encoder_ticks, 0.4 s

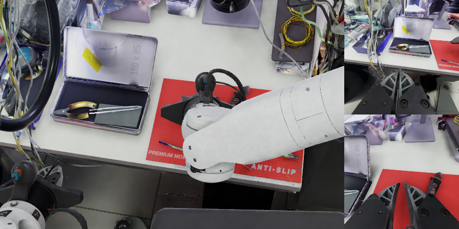R joints -5 -83 -37 -95 135 -28 -54, 461 75 35, 67 15 -72, 6 -99 -16, 15. L joints 136 -89 -119 -135 -7 41 -25, 295 327 75, 77 1 -64, 2 -100 0, 0. Camera 26 12 856, 43 12 -89, 7 -99 -10
1989,1102,1632,967,3588,1731,1430,15,3596,1039,688,508,1973,2514,1767,0

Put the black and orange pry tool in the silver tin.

2017,921,1589,1079,3801,1520,1208,14,3596,1039,688,508,1973,2514,1767,0
